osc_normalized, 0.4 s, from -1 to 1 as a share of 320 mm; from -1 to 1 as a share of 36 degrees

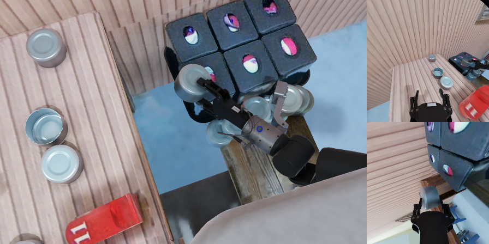R 382 -63 -10, 83 50 -26, -37 14 -92, 57. L 262 435 185, 77 -28 -57, -36 -93 -3, 70. Camera 128 73 862, 22 -8 -97, -32 -95 0

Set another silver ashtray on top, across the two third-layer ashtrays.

[-0.242, -0.427, -0.099, -0.361, 0.001, -0.449, 0.55, 0.000, 0.000, 0.000, 0.000, 0.000, 0.000, -1.00]
